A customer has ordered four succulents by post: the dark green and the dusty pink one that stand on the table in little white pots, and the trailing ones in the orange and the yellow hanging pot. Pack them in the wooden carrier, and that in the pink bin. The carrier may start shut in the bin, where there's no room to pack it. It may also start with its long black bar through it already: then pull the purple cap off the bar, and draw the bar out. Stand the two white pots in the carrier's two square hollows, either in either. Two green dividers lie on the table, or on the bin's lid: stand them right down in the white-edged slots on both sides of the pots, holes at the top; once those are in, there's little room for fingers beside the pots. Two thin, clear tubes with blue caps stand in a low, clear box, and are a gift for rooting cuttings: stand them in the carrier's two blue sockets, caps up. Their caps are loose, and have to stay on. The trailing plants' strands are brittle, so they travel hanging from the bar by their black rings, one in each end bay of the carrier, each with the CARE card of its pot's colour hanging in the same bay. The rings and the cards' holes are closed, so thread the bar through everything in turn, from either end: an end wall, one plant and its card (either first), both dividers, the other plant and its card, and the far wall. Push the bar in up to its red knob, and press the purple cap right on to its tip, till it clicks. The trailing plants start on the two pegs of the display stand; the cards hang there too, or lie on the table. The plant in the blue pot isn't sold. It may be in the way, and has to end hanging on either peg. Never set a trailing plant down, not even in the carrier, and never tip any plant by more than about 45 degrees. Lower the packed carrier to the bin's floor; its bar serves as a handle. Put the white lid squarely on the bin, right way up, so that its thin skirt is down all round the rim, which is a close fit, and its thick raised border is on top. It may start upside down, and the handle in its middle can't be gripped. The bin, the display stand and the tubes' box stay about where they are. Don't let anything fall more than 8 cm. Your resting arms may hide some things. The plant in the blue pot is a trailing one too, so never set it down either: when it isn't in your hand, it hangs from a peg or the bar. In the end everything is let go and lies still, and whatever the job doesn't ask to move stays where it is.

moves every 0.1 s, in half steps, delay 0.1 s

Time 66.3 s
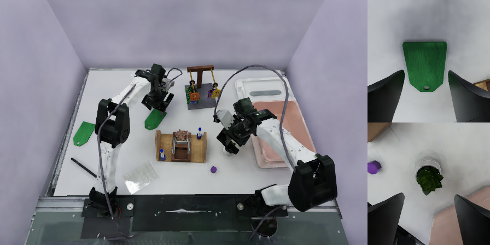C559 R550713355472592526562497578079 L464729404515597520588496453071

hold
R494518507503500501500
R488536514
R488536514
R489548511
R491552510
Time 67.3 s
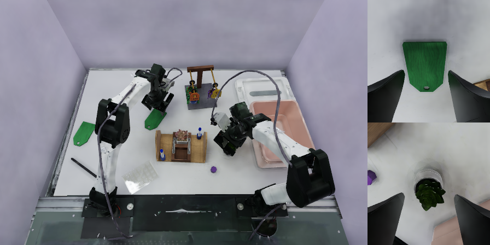C559 R548721356470592527562497579079 L464729404515597520588496453071

R500538500497500499500
R500538500
R501538497494500496500
R500536496494500496500
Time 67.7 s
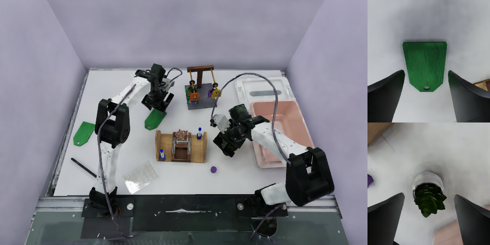C559 R548724356470592527562497579079 L464729404515597520588496453071

R500530496
R503526497
R505522496
R505522496
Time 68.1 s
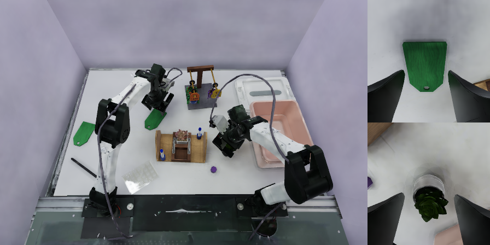C559 R547725356470592526561497579079 L464729404515597520588496453071

R505522496
R505522496
R505518496
R504510498
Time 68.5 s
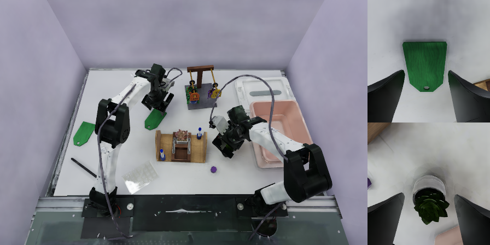C559 R547727356471592525562498579079 L464729404515597520588496453071

hold
hold
hold
hold
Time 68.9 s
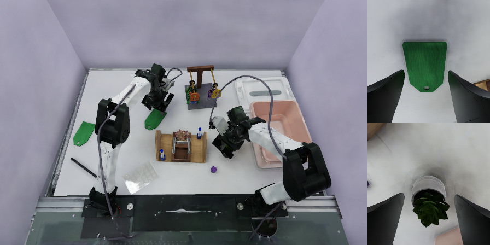C559 R548728356472593525562498579079 L464729404515597520588496453071

hold
R499500498500500500460
R499500498500500500460
R501500497500500500460
R500500500500500500460
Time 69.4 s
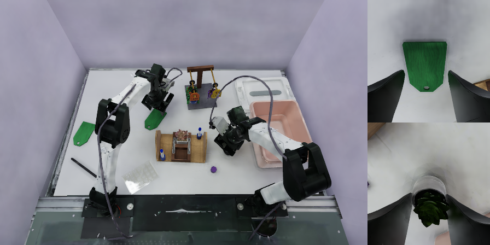C559 R548728356472593525562497579051 L464729404515597520588496453071

R500500500500500500460
R500500500500500500460
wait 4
R502472495
R504444490
R501414482498504501490
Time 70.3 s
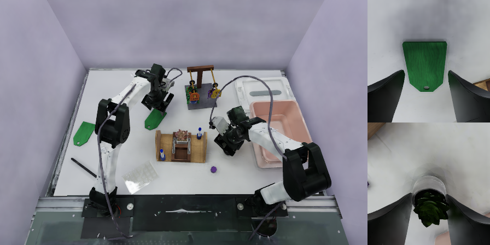C559 R548728355472593524562498579051 L464729404515597520588496453071

R497388482498506501490
R482356484498512501490
R477342475496516500490
R471334473490520498490
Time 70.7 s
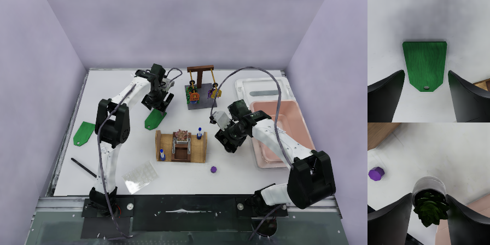C559 R546713354472593525564498577051 L464729404515597520588496453071

R471334471488524496490
R463340474490530496490
R456354477490534496490
R431380481493542499490
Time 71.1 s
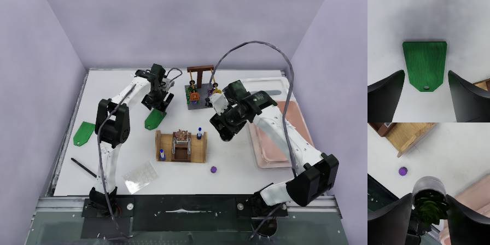C559 R537687355472592528570499572051 L464729404515597520588496453071

R412396487498550501490
R390436496503552507490
R377468506505554511490
R378528509505552511490
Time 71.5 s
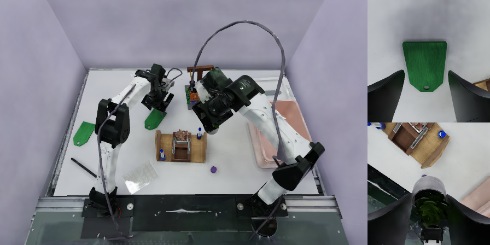C559 R520673353475591533580501560051 L464729404515597520588496453071

R379566516507550512490
R392606517510542513490
R403632521510536513490
R419638525512530512490
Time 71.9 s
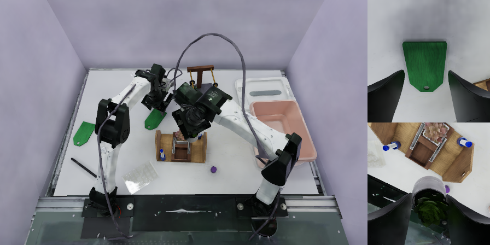C559 R502689350482592534590502544051 L464729404515597520588496453071

R427632528512526512490
R442606526514520512490
R454584524513514510490
R471562523511510506490
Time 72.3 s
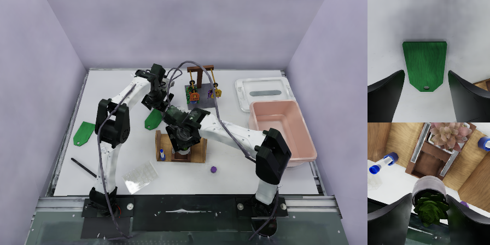C559 R497710349485593535593501537051 L464729404515597520588496453071

R482552520510508504490
R489530520508506503490
R492512516508504503490
R490496517508504503490
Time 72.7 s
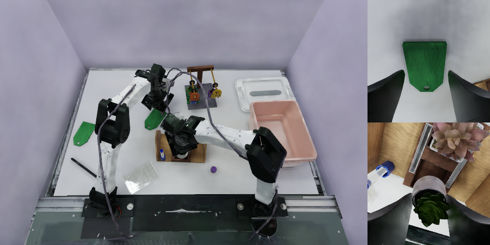C559 R495719349486592536594501534051 L464729404515597520588496453071

R492492516508502503490
R495492515507502501490
R497494514507502501490
R496494512507502501490
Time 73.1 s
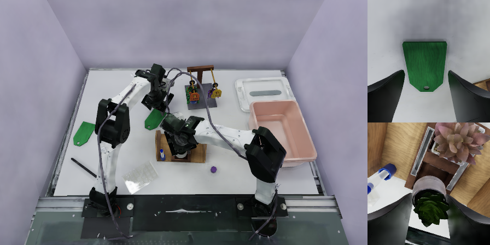C559 R494719350485592537594502533051 L464729404515597520588496453071

R498494510
R499496507
R499496503
hold
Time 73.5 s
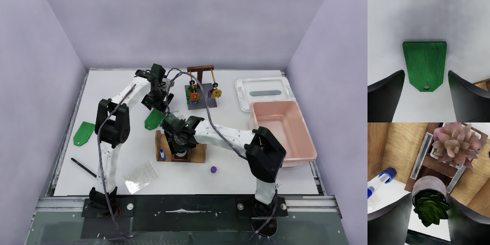C559 R494719351485591539594501533051 L464729404515597520588496453071

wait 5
R500504500499500498490
R502508499
R503510501497500497490
R503516501
R504520500496500495490
R504522500495500493490
R505524502495500493490
